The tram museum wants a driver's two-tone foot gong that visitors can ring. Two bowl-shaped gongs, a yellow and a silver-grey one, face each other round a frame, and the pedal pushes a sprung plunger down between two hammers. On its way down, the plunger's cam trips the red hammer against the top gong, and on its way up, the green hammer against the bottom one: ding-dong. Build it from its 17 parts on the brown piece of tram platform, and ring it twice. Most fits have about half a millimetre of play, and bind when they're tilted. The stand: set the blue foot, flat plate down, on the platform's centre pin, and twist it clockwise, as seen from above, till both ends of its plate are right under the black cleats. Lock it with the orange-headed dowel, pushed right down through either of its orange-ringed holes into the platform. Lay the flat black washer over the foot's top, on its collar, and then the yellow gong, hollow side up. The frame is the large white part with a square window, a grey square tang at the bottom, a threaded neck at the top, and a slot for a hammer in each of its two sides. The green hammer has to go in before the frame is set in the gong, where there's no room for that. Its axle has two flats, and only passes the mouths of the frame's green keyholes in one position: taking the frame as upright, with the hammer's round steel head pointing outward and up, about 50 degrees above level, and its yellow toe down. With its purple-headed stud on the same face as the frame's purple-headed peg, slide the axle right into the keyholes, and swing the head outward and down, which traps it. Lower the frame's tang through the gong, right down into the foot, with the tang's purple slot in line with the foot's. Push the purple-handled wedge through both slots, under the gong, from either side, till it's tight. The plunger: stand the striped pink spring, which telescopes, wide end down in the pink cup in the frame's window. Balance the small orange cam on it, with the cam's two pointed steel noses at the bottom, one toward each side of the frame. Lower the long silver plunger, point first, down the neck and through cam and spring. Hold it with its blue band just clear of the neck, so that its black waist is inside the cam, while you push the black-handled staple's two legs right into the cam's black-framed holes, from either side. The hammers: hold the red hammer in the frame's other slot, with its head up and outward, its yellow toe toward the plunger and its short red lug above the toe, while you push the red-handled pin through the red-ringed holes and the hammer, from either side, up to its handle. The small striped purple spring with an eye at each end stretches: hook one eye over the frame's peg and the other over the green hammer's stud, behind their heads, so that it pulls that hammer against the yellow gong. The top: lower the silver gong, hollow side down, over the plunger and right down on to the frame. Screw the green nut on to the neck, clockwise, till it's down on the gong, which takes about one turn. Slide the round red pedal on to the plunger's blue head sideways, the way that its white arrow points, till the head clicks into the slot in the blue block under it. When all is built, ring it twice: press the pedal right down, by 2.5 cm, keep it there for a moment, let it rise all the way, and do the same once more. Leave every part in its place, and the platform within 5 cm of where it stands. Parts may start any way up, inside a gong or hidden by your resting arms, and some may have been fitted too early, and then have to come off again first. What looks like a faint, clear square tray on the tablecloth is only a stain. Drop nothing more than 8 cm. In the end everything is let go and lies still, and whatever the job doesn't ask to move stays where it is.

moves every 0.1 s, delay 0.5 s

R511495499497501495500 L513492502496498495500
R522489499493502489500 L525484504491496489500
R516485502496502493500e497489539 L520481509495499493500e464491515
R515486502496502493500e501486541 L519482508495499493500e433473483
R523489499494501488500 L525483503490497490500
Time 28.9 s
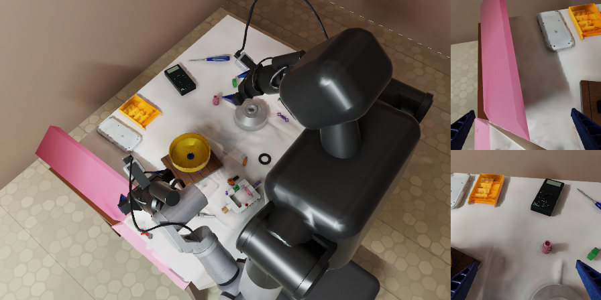C560 R506741446429558540550501586104e593736391 L436745359445561557574503568104e510737287

R516487502496501493500 L517483503491498495500e405424470
R521491503497501490500e529450558 L520487497488496492500e418408489
R524489498493502488500e526437559 L524483499487496490500e439409512
R518489504497501491500 L514483502492498495500
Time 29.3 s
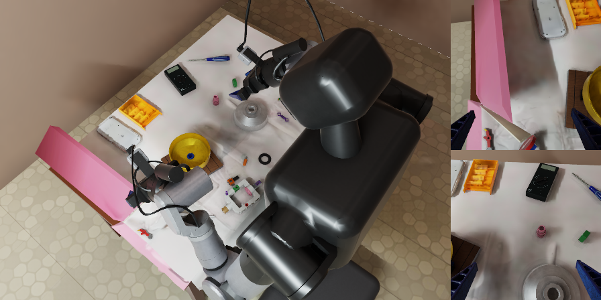C560 R514738445440572536553502585104e594730405 L445740360453574548570498571104e494728289

R517490502496501491500 L516484504493498494500
R524489499493502488500e510451526 L526484503491496489500
R517489503497502492500e510459519 L514483505494497494500
R514491502497502493500 L513487504494498494500e495469517
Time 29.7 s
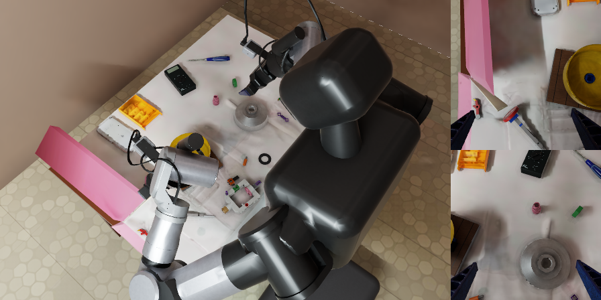C560 R523732444451582529556503583104e603713427 L456734362463586534566499575104e464702285

R517492499495501492500 L518488502493497492500e497469518
R516491502496502493500e505471508 L515486504494497494500
R512494502497502494500e506473506 L511491503496498495500
R509494501497501495500 L504496502
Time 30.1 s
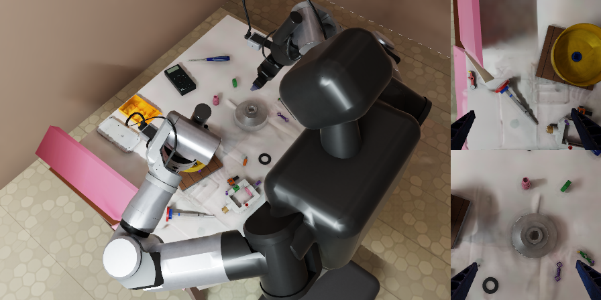C560 R531728444463590525558501582104e607695438 L464727363472593524564499577104e456683294

R509495500497501495500 Le499482496
R509495500498501496500e506478503 Le499478494
R507496500498501497500e509474502 L498499499
R506497501498501497500
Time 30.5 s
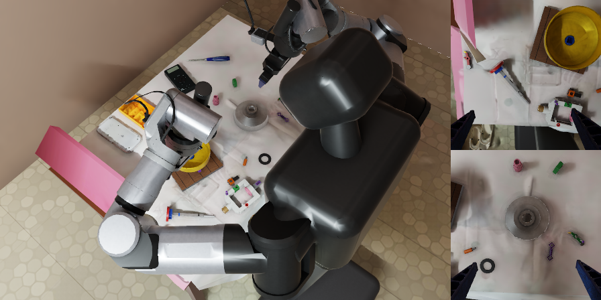C560 R537725444473594519559501581104e609685442 L471723364481597515561500579104e455673300

R506498500498501497500 Le500485497
R506497501499500497500e505481500 Le500480495
R506497501499500497500e506476500 L498499500
R505498501
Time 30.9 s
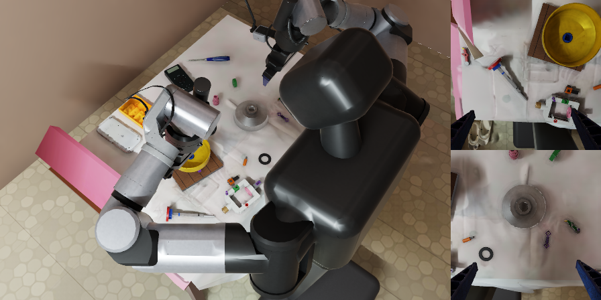C560 R541723443479597515560501580104e610677443 L471723364481597515561500579104e455667299

hold
Le501491498
Le501491498
hold
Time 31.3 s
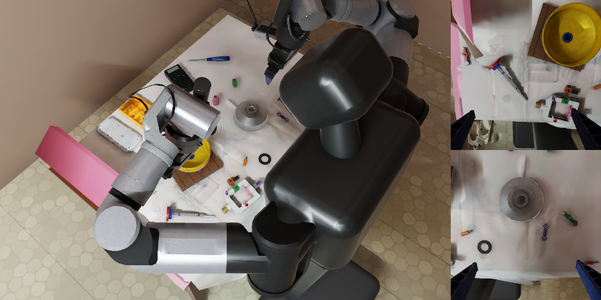C560 R543722443483598513560500580104e611672443 L471723364481597515561500579104e455664298

hold
hold
hold
hold
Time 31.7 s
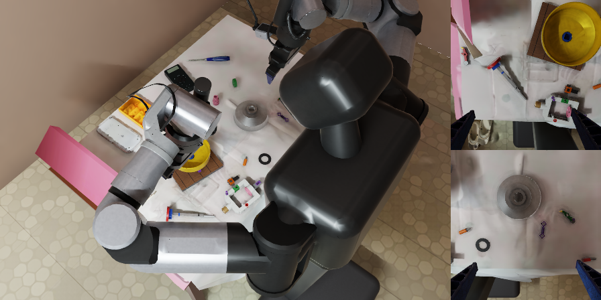C560 R543722443483598513561500580104e612669443 L471723364481597515561500579104e455662298

R488508495499499500460 L498507501503504501460
R476515490499498500460 L497513503505509501460
R472518486498498499460 L498516501505511501460
R483511492499498499460e485495503 L499510501503506501460
R483511492500498500463e487491502 L499511501503506501470e500501488
R477515492500499500479 L498515504505510501486e500504483
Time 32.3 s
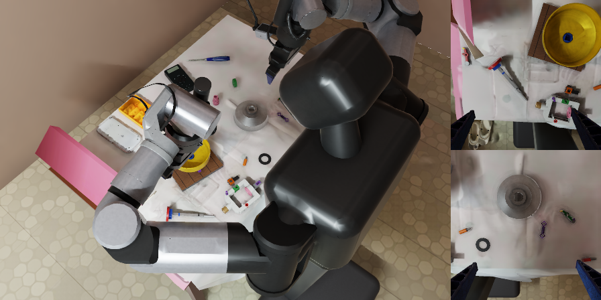C560 R542723443483598513560500580090e610670443 L471723365481597517562498578090e455662297

R472519486499498500493 L497518501505511501500
R483511492 L499512500503507500500
R484511492499498499500e484495501 L499512500503506500500
R476516491499498499500e477496500 L497515503506509501500
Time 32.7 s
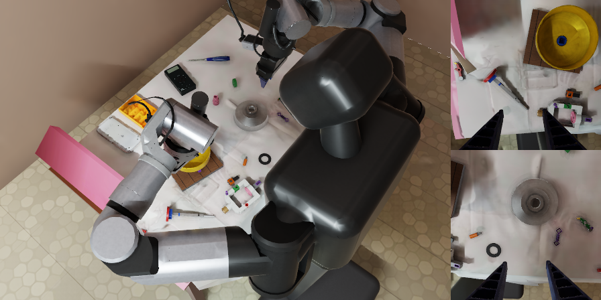C560 R531730438483598511558501582025e600675445 L469729367482595527573494568031e455665290

R472519488499498499500 L497519501505510501500
R482511492 L499513499503506501500
R482511492500498500500 L500513501503507500500
R475515490500498500500e477503496 L500517504505510501500
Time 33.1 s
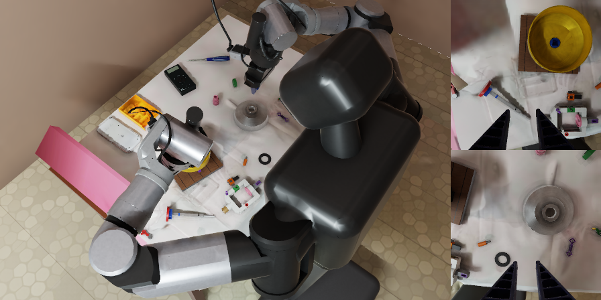C560 R523735435482598509555502583021e592677445 L468733368485593535580491560030e455666285

R473519486499497500500e474503494 L497521502505509501500
R483511494 L500514500503506500500
R483511493499499500500 L502514502503506500500
R475515490499498500500 L505517506505509501500
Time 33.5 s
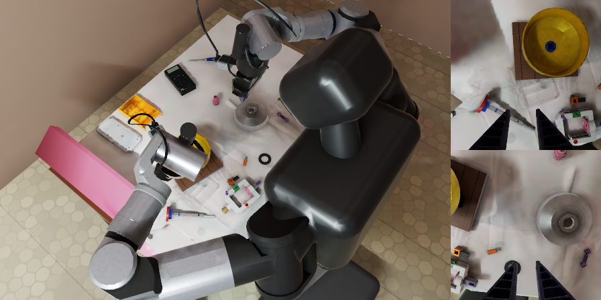C560 R513742430483598508553503585021e582678444 L467740369489589544588488547030e456670278

R472519487 L507522505505510501500
R483511493 L505514503503506500500
R483511493500498500500 L508513504503506500500
R475515490500497500500 L512515509505510501500
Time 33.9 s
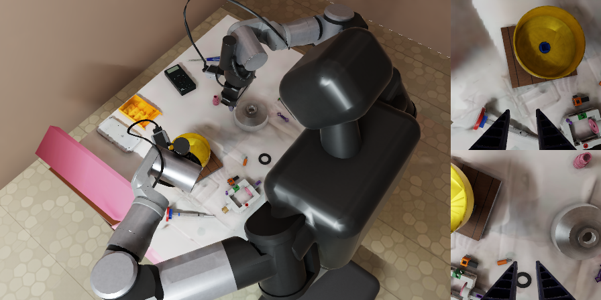C560 R505747427482598506551504586021e575680442 L467745371493586550592486537030e456672275

R472519487499498500500 L516520507505510501500e504521498
R482511494 L510513504503506501500e503516497
R483511494500499499500 L513511506504506500500
R475515490500497500500 L516512511506509501500
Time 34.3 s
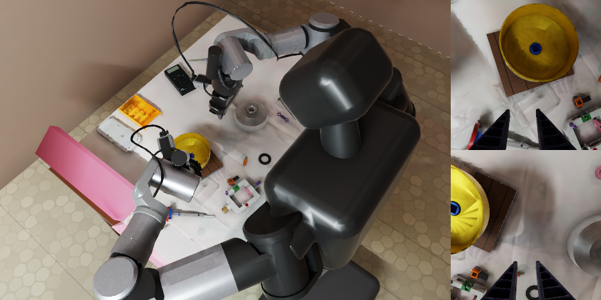C560 R496753423482598505548504588021e566684438 L469751373498582557596486525030e457677273

R472518487499497500500 L522518509505510500500
R483511494 L513512505503506500500
R494503499 L516513506503506500500
L524516512506510501500
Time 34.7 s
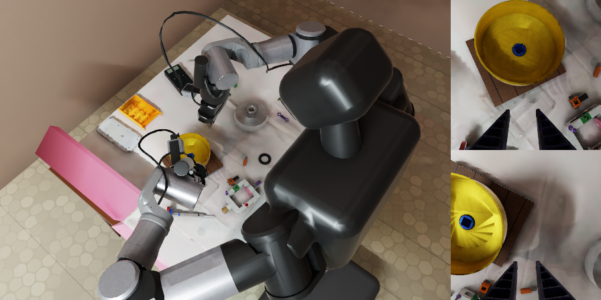C560 R487759419482598503546505589021e558687433 L474757377503578562598486512030e458683273

L528518511505510501500
L526517510504508501500
L529517512505508500500
L530518512505508500500
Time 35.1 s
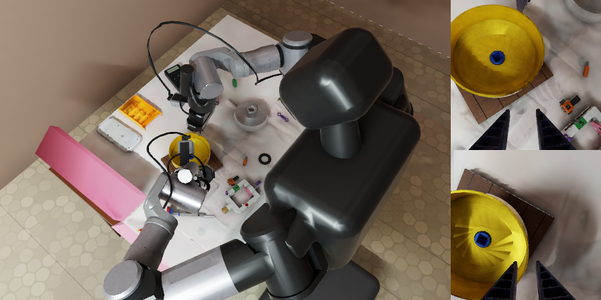C560 R480764415482598502543506590021e552689428 L481762380510574566599487500030e459689274

L518512506502505501500
L518512507501504501500
L524515511503505501500
L529517511503505500500
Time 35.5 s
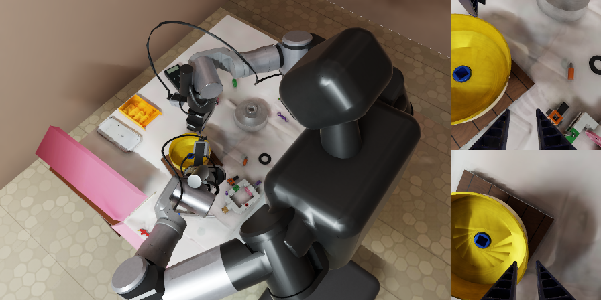C560 R480764415482598502543506590021e551689428 L493769386519569570598488485030e461696278

L517512506501503500500
L514509506501502500500
L514509507
L516509505500502499500
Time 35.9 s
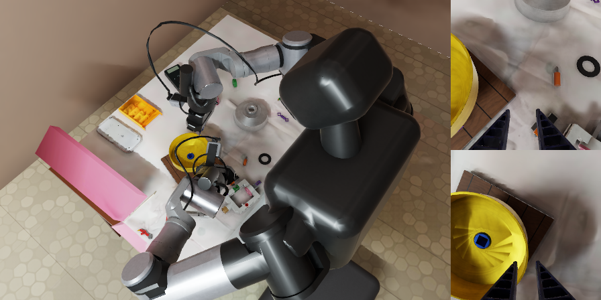C560 R480764415482598502543506590021e551689428 L504775390524565572597491476030e465704282

L511507504
L508505504e509511501
L507504503501501501500e509511500
L505504502
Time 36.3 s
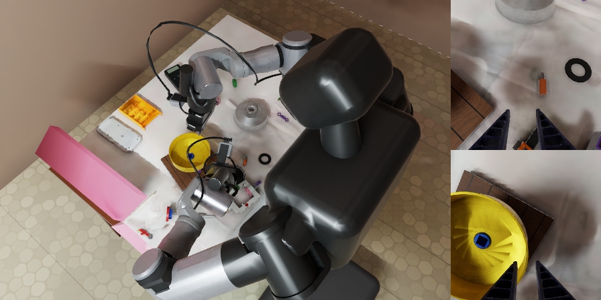C560 R480764415482598502543506590021e551689428 L510778393526564572596491473030e468710285

L505503503
L506503503
L505503502
L504503502
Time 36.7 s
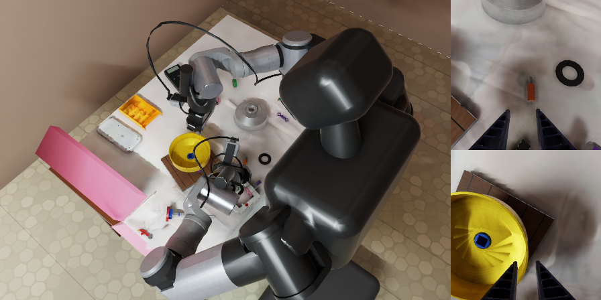C560 R480764415482598502543506590021e551689428 L514781394527564572596491472030e471714287

L502502501
hold
hold
hold
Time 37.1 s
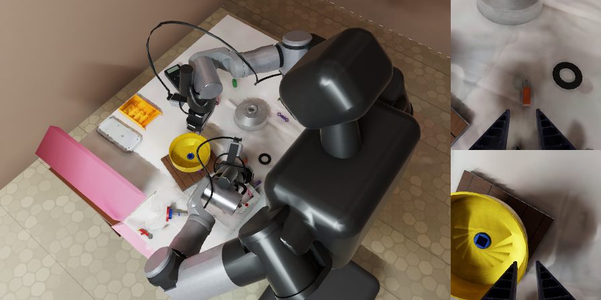C560 R480764415482598502543506590021e551689428 L516782395527564572595492472030e472715288

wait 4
R500507500
R499513500
R500515500
R500509500
R500507500
R500508500
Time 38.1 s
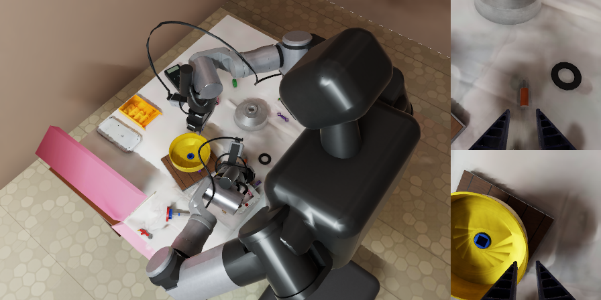C560 R479764415482598502543506590021e551689428 L516783395527564572596491472030e473716288

R501509500
R501508500
R500506499
R500506499
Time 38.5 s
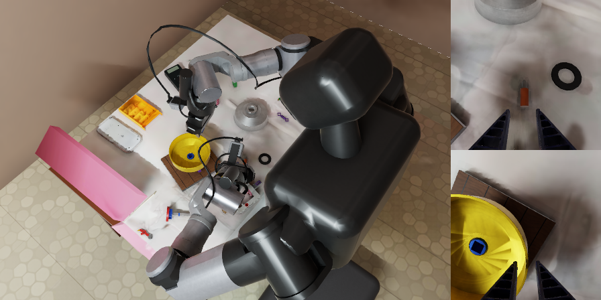C560 R479769416482598502543506590021e551691426 L516783395527564572596491472030e473716288

R500506500
R501505500
R501503500
R501502499
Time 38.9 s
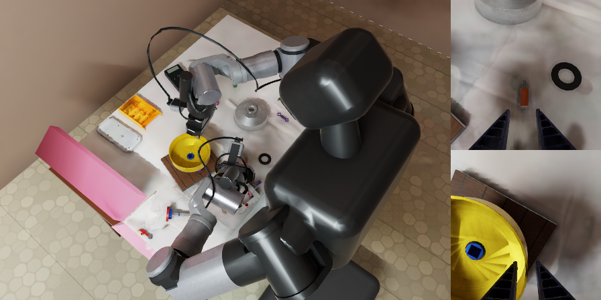C560 R479771416482598502543506590021e551692426 L516783395527564572596491472030e473716288

R501502500500501500479
R501501500500501500479
R501501499500500500492
hold
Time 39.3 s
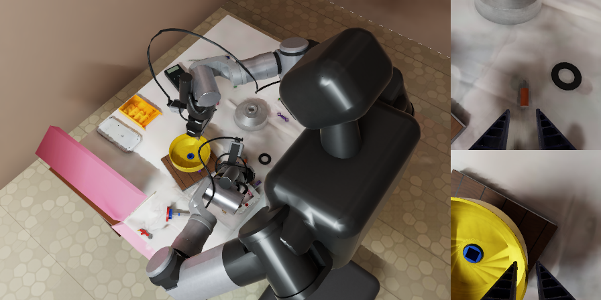C560 R478772416482598502543506590021e550692425 L516783395527564572596491472030e473716288

hold
hold
hold
hold
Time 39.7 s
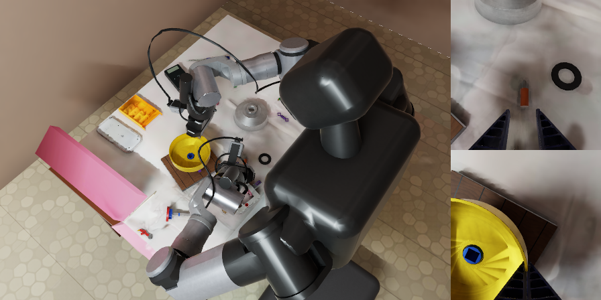C560 R478772416482598503544506590003e550692425 L516783395527564572596491472030e473716288

hold
hold
R501498499
R501496499
R500495500
R500494500
R500500500
R500500500
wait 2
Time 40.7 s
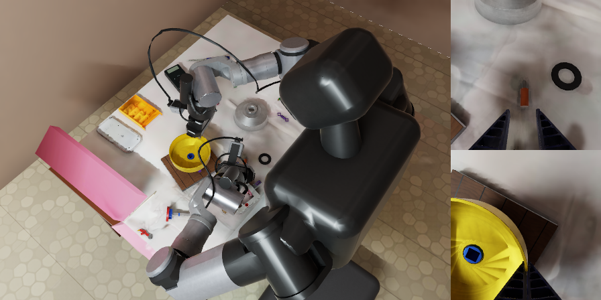C560 R479772415482598503544506590003e551692426 L516783395527564572596491472030e473716288

hold
R499496500
R499494500
R499494500
R499493501
R499492501
R499493500
R499493500
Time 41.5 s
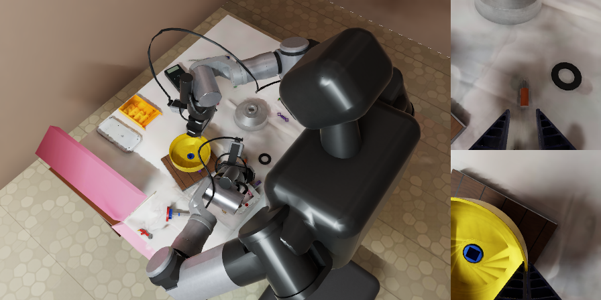C560 R479771415482598503544505590003e551692426 L516783395527564572596491472030e473716288

R499492501
R498493501
R496495501
R496496500
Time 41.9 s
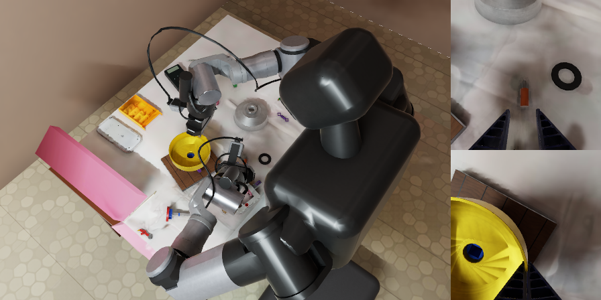C560 R479770415482598503544505590003e550691426 L516783395527564572596491472030e473716288

R497496500
R497496500
R497496501
R497497501
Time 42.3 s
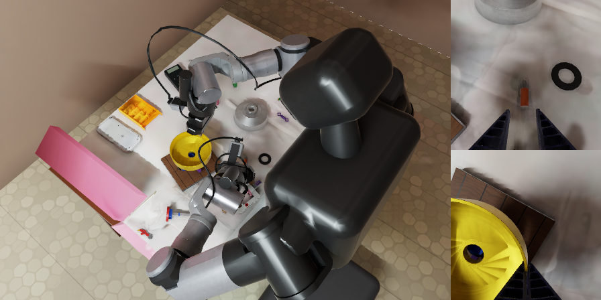C560 R479768415483598503544505590003e551691426 L516783395527564572596491472030e473716288

R497497501
R497497501
R497497501
R497497501
R497497501
R497498500
R498499500
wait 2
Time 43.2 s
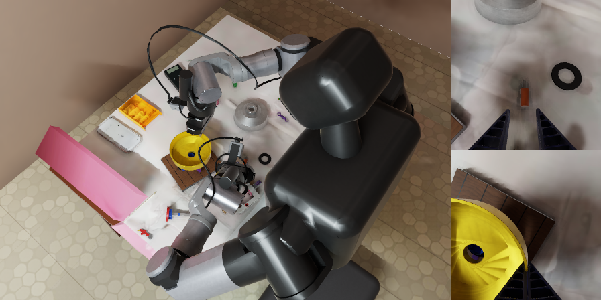C560 R479768415483598503544505590003e551691426 L516783395527564572596491472030e473716288

R506499513 L501499500501501503500
R512499526 L502499499502501507500
R516501532 L505498499502500507500
R516501528 L505498499
R516500530 L503498500
R515500529
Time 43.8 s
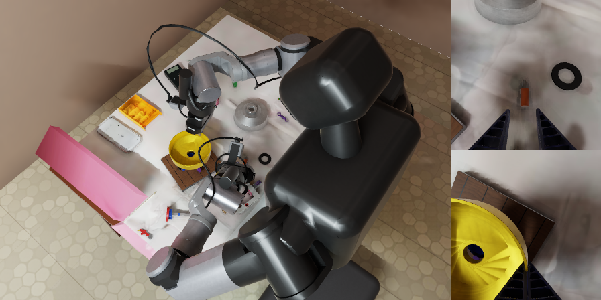C560 R479767417482598502543506590003e552690428 L515783395526564572596494471030e474717287

R515500529
R516501530
R515501529
R509501517e509504503
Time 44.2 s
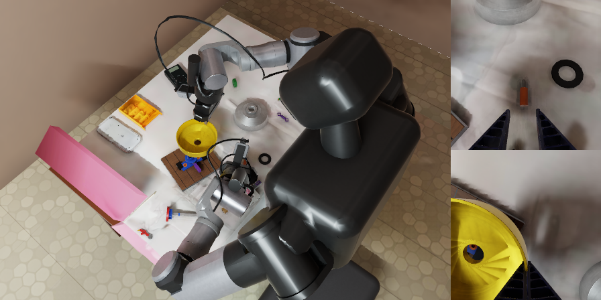C560 R487767432482598503543505590003e559689433 L517783395522565573596500471030e476719286

R507501513e507505502
R509501513
R510501515
R507501512
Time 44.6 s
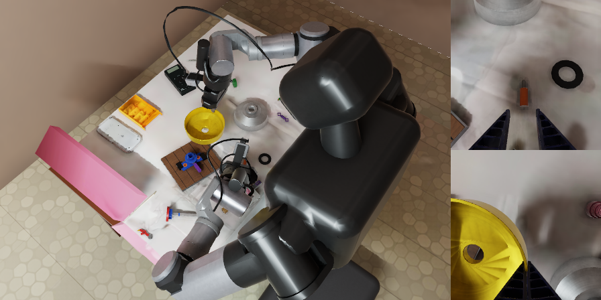C560 R492767442482598503543505590003e564688436 L517782395522565573596500471030e476719286

R505501509
R505501508
R505501507
R504501506
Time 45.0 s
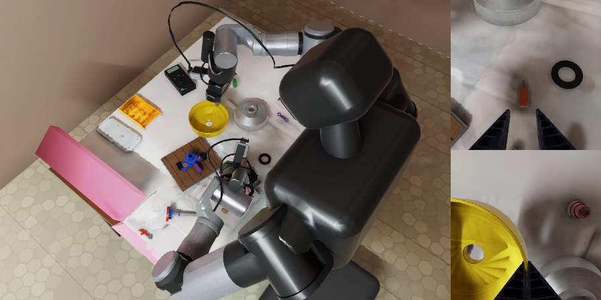C560 R495767448482598503544505590003e567689437 L517782395522565573596500471030e476719286

R504500506
R504501506
R503501505
R502501502
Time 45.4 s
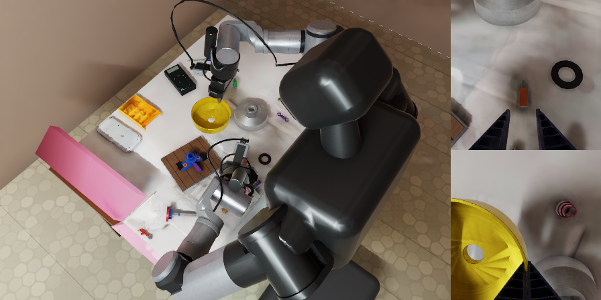C560 R496767451482598503544505590003e568688438 L517782395522565573596500471030e476719286

R502501501
hold
hold
hold
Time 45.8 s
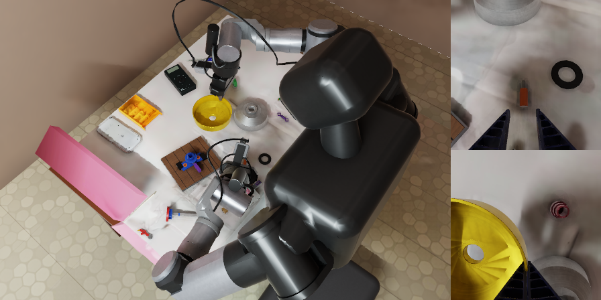C560 R497767453482598503544505590003e569688438 L517782395522565573596500471030e476719286

hold
hold
hold
L500506504
